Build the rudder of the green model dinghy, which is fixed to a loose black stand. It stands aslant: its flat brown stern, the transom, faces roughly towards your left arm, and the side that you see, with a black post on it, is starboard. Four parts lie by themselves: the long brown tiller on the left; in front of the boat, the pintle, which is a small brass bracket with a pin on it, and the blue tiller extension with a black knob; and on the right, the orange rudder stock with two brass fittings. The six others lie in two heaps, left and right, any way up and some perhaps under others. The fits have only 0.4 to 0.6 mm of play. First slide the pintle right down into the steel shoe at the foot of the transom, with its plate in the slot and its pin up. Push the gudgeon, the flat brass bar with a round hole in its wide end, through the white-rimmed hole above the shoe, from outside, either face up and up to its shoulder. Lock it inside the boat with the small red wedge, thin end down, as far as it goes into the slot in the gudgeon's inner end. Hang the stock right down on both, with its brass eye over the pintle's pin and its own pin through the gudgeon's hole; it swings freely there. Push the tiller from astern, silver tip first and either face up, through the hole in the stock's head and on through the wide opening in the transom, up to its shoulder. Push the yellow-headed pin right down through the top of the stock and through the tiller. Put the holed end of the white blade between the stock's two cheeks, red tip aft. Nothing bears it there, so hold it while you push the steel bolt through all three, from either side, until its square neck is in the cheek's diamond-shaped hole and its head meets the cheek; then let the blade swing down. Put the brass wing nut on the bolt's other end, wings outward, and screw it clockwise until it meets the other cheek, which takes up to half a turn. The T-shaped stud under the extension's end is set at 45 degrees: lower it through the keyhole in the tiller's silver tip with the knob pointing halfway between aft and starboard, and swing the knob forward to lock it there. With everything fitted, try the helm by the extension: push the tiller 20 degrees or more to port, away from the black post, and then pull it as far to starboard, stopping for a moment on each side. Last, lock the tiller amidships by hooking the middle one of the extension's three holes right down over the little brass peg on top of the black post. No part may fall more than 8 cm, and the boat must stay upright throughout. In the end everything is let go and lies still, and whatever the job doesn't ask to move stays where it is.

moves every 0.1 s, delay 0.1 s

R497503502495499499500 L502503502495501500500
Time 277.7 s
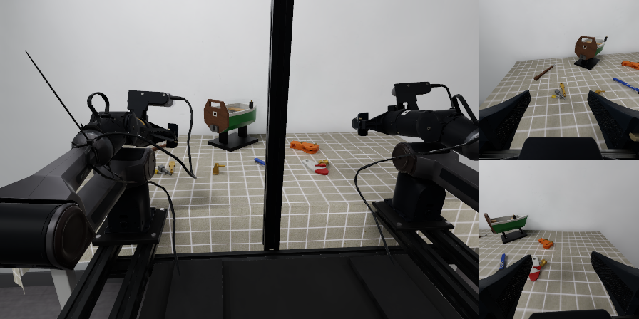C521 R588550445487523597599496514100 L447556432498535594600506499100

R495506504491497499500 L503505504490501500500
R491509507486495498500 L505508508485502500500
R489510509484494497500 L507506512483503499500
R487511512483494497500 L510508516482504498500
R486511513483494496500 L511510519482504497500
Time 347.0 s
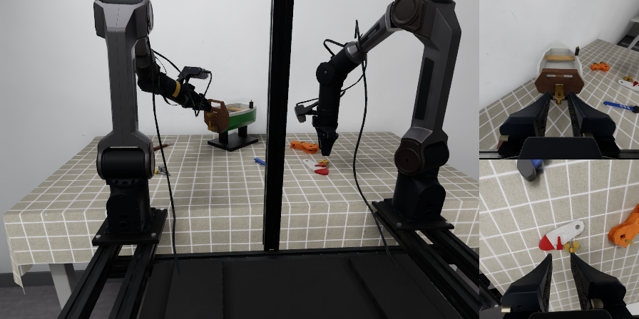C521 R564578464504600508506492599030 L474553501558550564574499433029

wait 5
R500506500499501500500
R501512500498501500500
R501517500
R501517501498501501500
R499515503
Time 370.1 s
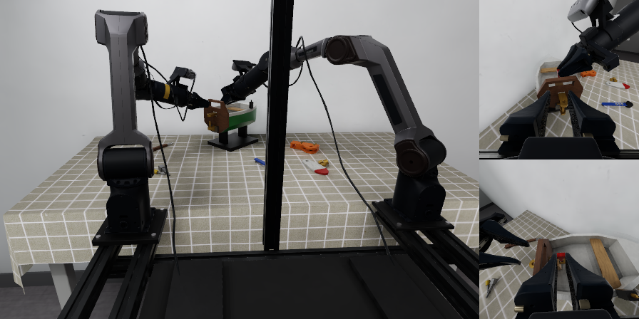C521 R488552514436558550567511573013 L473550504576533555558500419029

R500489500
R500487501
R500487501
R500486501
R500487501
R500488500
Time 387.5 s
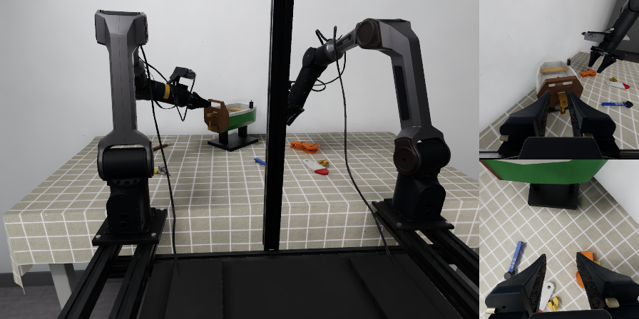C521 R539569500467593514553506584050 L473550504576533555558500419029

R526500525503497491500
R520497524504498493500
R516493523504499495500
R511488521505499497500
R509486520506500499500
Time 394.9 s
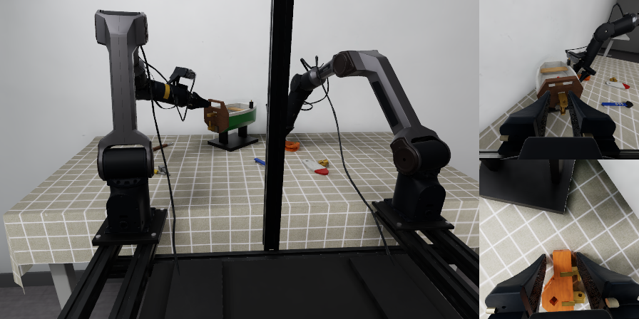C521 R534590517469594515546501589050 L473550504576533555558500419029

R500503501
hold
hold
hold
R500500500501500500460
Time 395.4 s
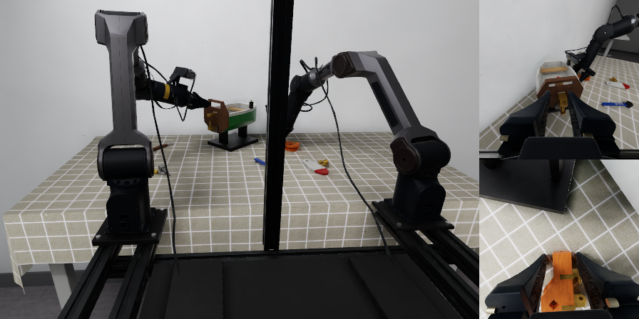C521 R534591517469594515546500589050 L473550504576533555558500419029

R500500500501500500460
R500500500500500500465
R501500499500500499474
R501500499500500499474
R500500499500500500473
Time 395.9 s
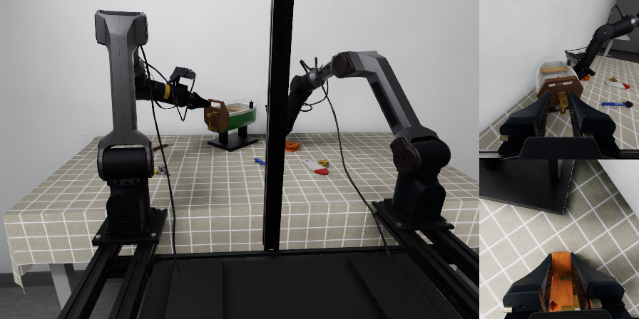C521 R534591517469594516546500589028 L473550504576533555558500419029

hold
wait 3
R502495499
R504490500
R505487498
R506484497
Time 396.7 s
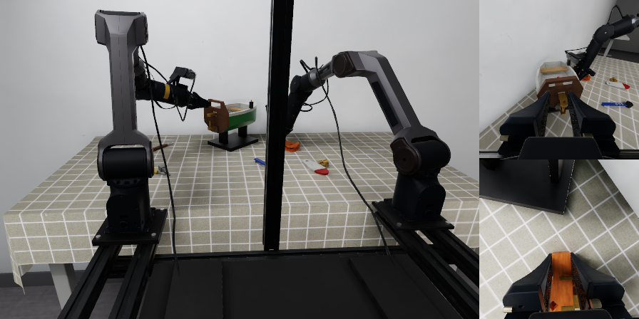C521 R534591517469594516546500589028 L473550504576533555558500419029

R508485495
R511487494500498499490
R515488493
R518488492500498500490
R523488489500498500490
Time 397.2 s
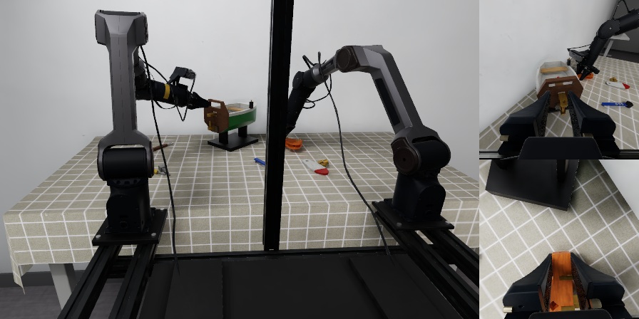C521 R537587513470594515545500590028 L473550504576533555558500419029

R526487487500498500490
R531486485501498501490
R534486483502498501490
R536487482503498502490
R537489481503498502490
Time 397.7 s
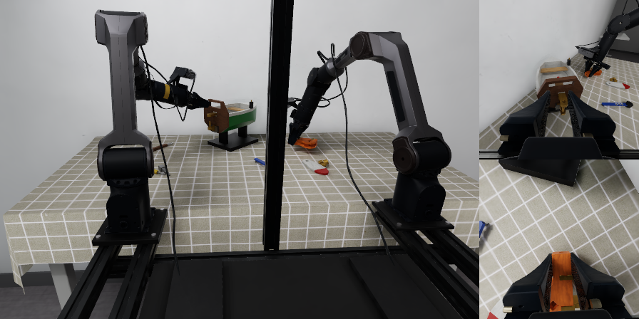C521 R548584505470595512541502591028 L473550504576533555558500419029

R532490484503499501490
R532492484
R533494483
R534495482
R535498481
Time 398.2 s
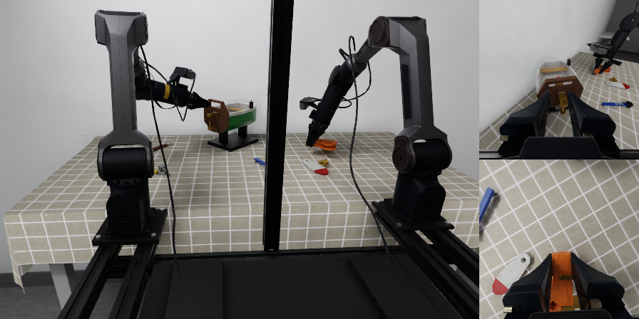C521 R562583495469594512539501592028 L473550504576533555558500419029

R535500481
R533501482
R533502482502502501490
R533503482502503501490
R526502487502503501490
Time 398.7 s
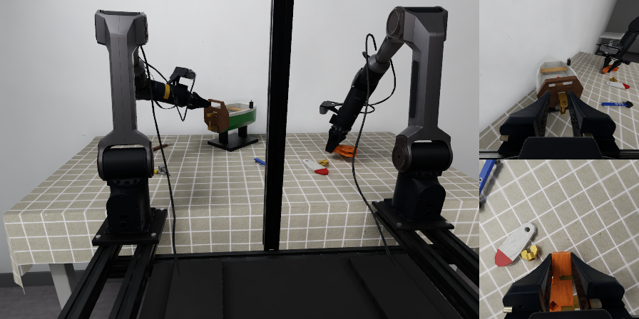C521 R575584485469594513540501592028 L473550504576533555558500419029

R522503490501503500490
R520502491501503500490
R517502493501503500490
R514504495
R512505497
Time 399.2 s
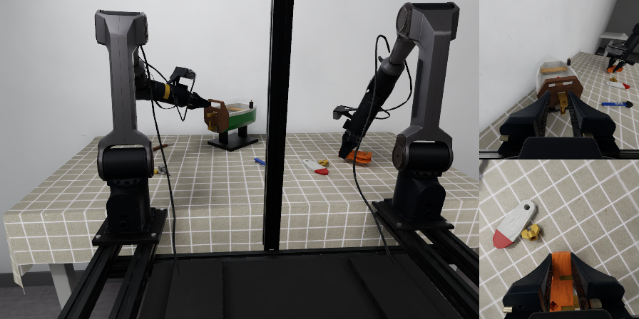C521 R583587479469594513542501591028 L473550504576533555558500419029

R510505498501502501490
R508503499
R506504500
R504506501
R503508501
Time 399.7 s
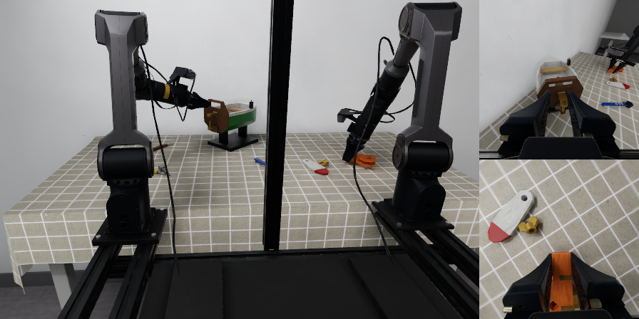C521 R586589478469594514543500590028 L473550504576533555558500419029

R503508501
R503508501
R503505501
R503503501
R502502501
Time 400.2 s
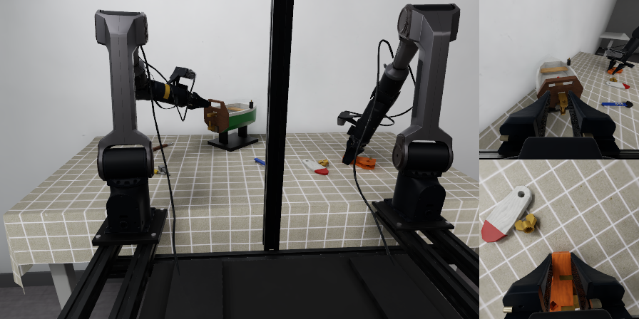C521 R586591478469594515543500590028 L473550504576533555558500419029

R503502501
R503502501
R502502501
R502502501
R501502500
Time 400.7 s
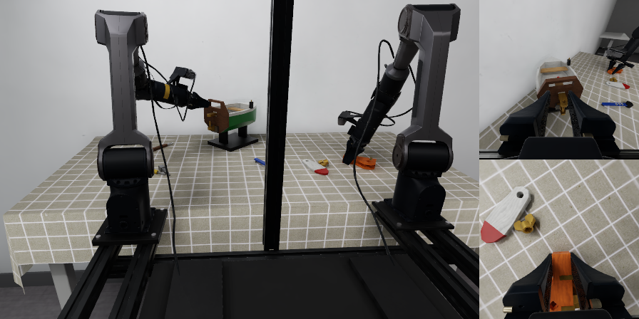C521 R586591478469594516544500590028 L473550504576533555558500419029

hold
hold
hold
R501501500499500500514
R500501499499500500514
R500501499499500500511
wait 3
R500498500
R500498500
R501492500
R502486500
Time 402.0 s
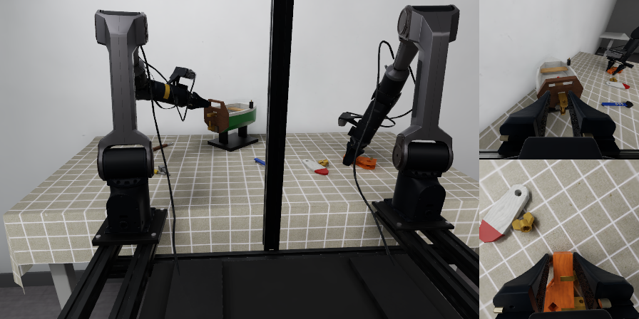C521 R587592478469594514544501590040 L473550504576533555558500419029

R504479500501501499500
R503473498501500499500
R501473497500500498500
R499475497500499497500
R497476497498499493500
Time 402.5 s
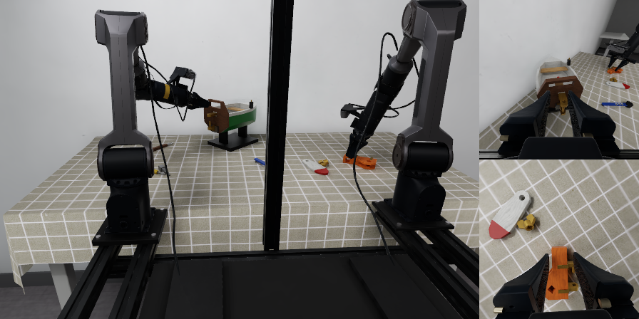C521 R589584478472595516545498589040 L473550504576533555558500419029

R496476497496499490500
R497484496492500486510
R499491496489501484510
R500499496490501485505
R501505495490501488500
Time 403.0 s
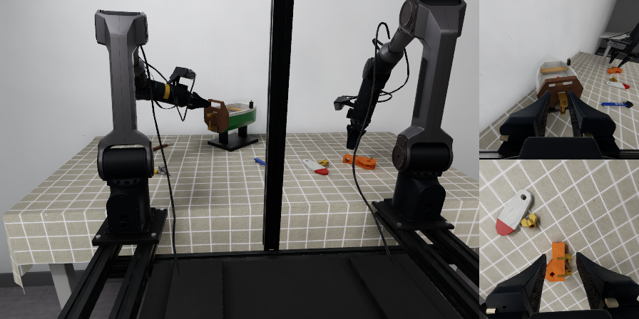C521 R589578479489599509544497590050 L473550504576533555558500419029

R501508495491501490500
R499505496494501494500
R499502497497500497500
R498500497
R498500497
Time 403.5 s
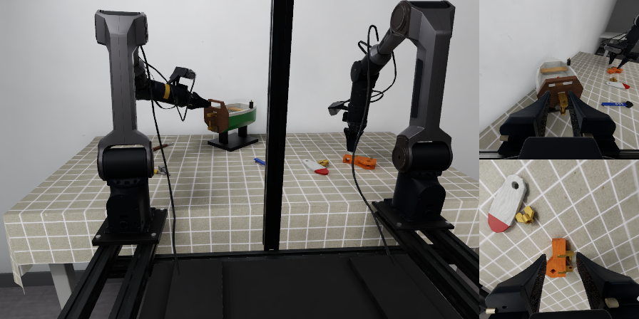C521 R589580478499600502545499589050 L473550504576533555558500419029

R498500497
R497500497
R498500498
R499500498
hold
hold
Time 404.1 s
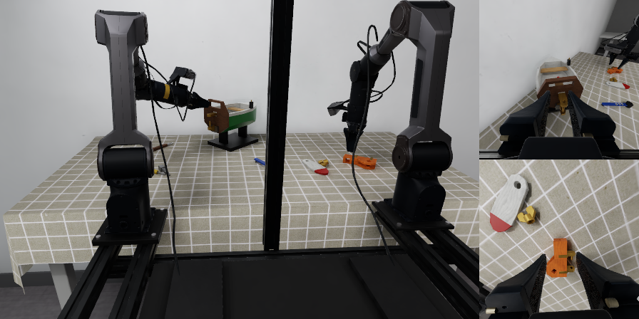C521 R589580477499600501544500590050 L473550504576533555558500419029

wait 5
R500506500500501500500
R500512500
R500516500500502499500
R500518500
R500516502
R500511502
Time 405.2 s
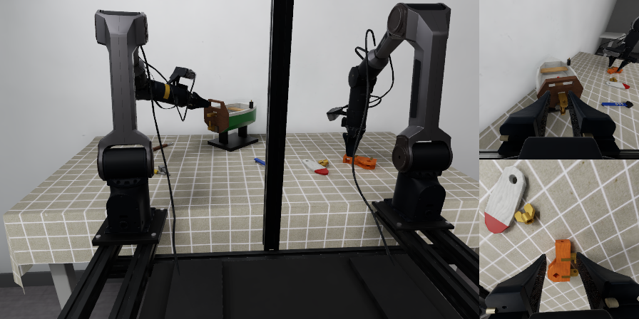C521 R589584476500600498546502589050 L473550504576533555558500419029

R501509502
R501509502
R501511502
R501510502
R501509501
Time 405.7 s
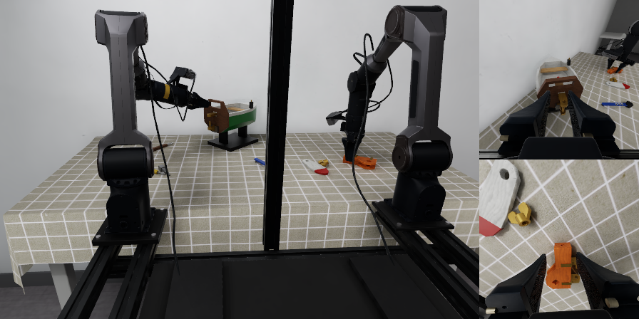C521 R589588477500600498546501589050 L473550504576533555558500419029

R501508501
R501506501
R501505501
R501503501
R501503501
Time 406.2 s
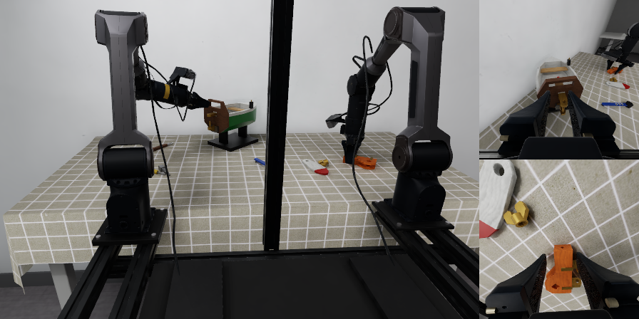C521 R589590477500600499546501589050 L473550504576533555558500419029

R501502501
R501502501
R500502501
hold
hold
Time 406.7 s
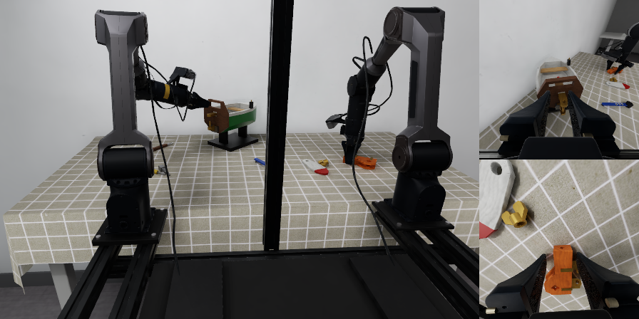C521 R589590477500600499546500589050 L473550504576533555558500419029

R500500500500501500460
R500500500500501500460
R500500500500501500465
R500500500500500500474
R500500500500500500473
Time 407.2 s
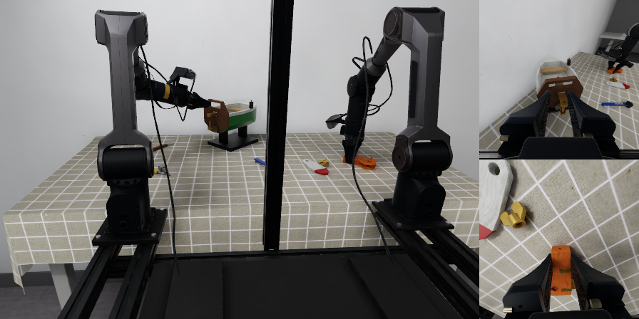C521 R589590477500600500547500588028 L473550504576533555558500419029

R500500500500500500473
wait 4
R499494500 L499495498501500500500
R498488500501500501490 L498490495502499501500
R495484499503500501490 L497485492504499502500
R492480499505500502490 L497481489505499502500
R486479497508500503490 L496481488505498502500
R480479496510500504490 L496481487504498502500
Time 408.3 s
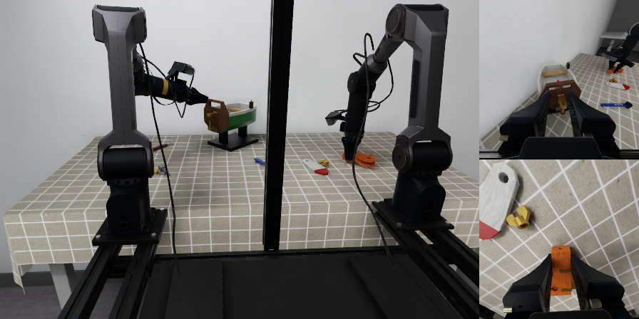C521 R588587477500600503546497589028 L472545502576532557559504420029

R472476497514500505490 L496481487504498502500
R466473500518499507490 L496482488504498502500
R461472502520499509490 L496484487504498503500
R459472503520499511490 L497486487504498503500
R468477504516500509490 L497490490503498503500
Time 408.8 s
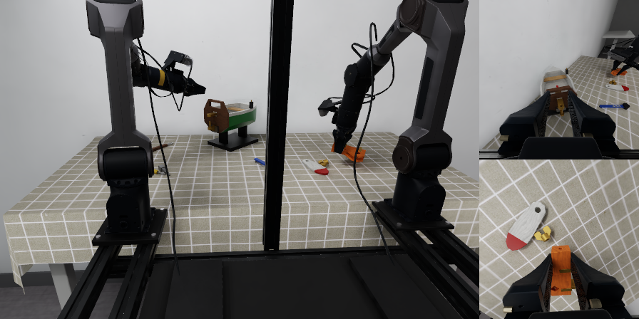C521 R576579474493597521544484588028 L471537498574530561561511421029

R468477505515500510490 L496491491503498503500
R465475505516499511490 L495491491503498503500
R467476505515499511490 L495492491503498503500
R463475505515499512490 L496492491503498503500
R460474505515499513490 L496492490504497503500
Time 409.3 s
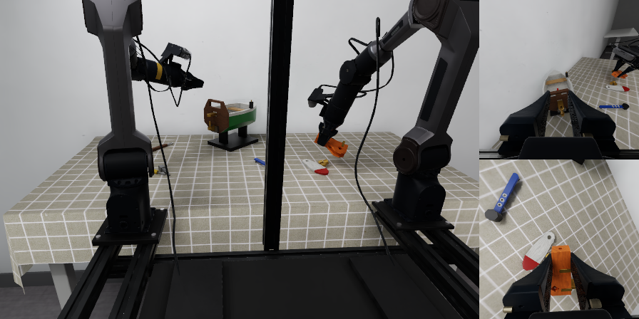C521 R563572474481590538545473585028 L470532494572528564562516423029

R461474505514499513490 L496492491503497503500
R460473507513499514490 L495491490504497504500
R458473507512499515490 L493488490504496504500
R456473507512499516490 L493488488505496504500
R469478506509500512490 L495493492503497503500
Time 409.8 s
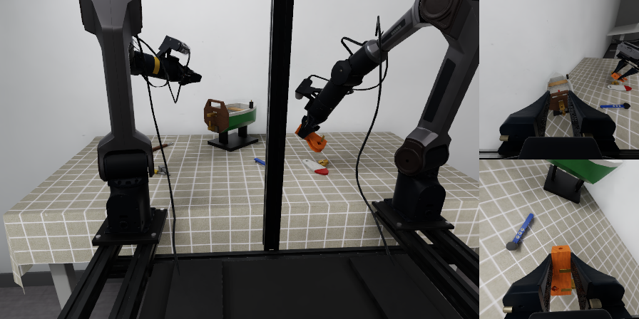C521 R547566474466580550547468583028 L469526490569526567563523426029

R469479507508500512490 L494492490504497504500
R465480508508500513490 L492489487505495504500
R458477509509500515490 L490486483507494505500
R466479509507500513490 L492490487505496505500
R465477511507501513490 L490495486504494505500
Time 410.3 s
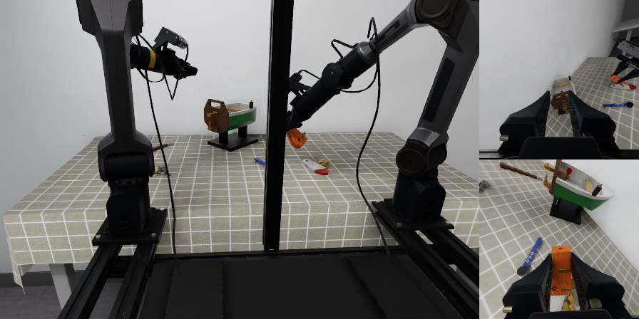C521 R533561475454569555550469581028 L466521485565524572565531431029

R461477511507501514490 L487498482504492506500
R456475512508501516490 L484501478504491507500
R465478510507501514490 L488501484503493505500
R465478511506501514490 L488514488499494504500
R461477512506501515490 L487527490496494503500
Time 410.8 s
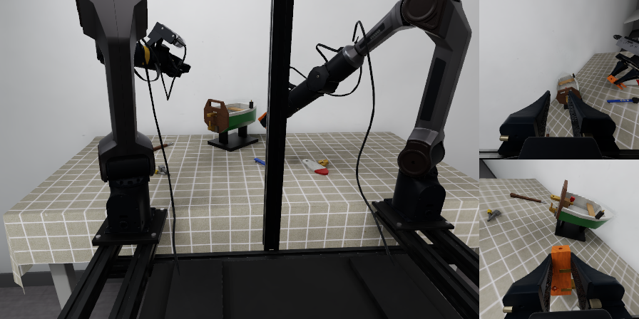C521 R520558476444559559554472579028 L462519478558523578568539438029

R455476513507500516490 L485535490493493503500
R465477510507500513490 L489527492495494503500
R465478510506501514490 L491530496493496501500
R462478511506501515490 L492537498490497499500
R456477513506501517490 L492546500487497498500
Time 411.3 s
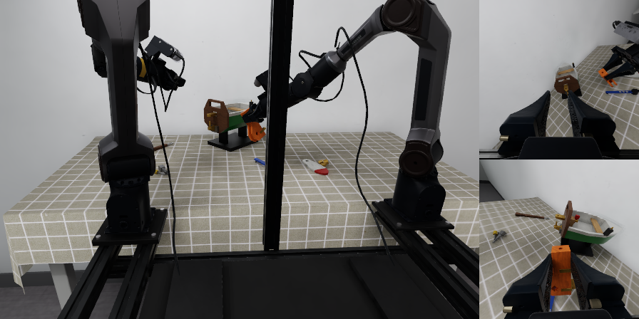C521 R505555479437548561558477578028 L458529475553530580571536440029

R468478511505501513490 L493537500490498499500
R472478510505502512490 L494538501489499498500
R472479510505502513490 L495541502488500497500
R469479511505502514490 L496548503486500496500
R471479510505501513490 L497551503485500497500
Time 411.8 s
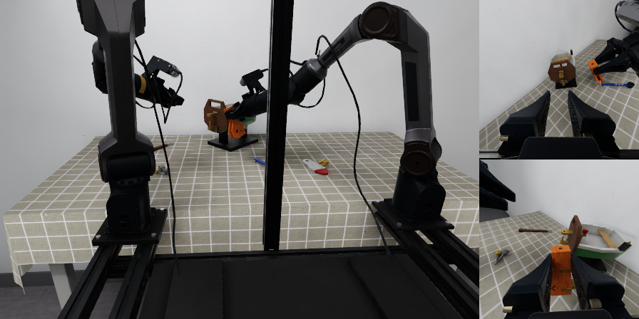C521 R493554482432537563562483577028 L456544477553539575573523436029

R474479509505501513490 L497550504485501497500
R477479508505502512490 L497547504486501497500
R475479509505502512490 L499546505487502497500
R473479509505502513490 L500546505488502497500
R481480508504502511490 L500532503492502499500
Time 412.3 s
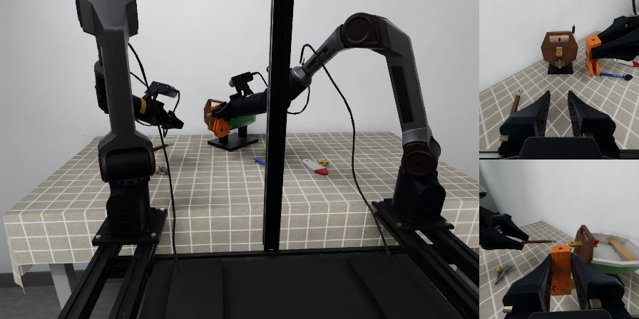C521 R482553484429528564564488576028 L455563479557549566574504433029

R480480508505501512490 L501516501496501501500
R477479509505501513490 L501505501
R473478510505502514490 L501503500
R473478509506501514490 L501502500
R475479508506501514490
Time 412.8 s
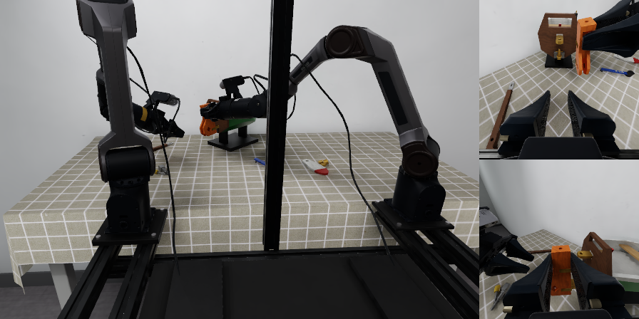C521 R473552487427518566566494575028 L455569479558552563574500433029

R478479509505502513490
R481480509505502512490
R484480509505501512490
R492480511505501510490
R499480511504501508490
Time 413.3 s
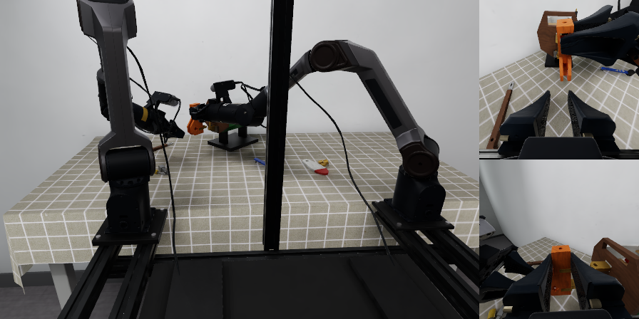C521 R465553490426508567567500574028 L455569479557553563574500432029

R502479510504501506490
R504478511504501505490
R506478513504501505490
R506479513504501505490
R507479512504501505490
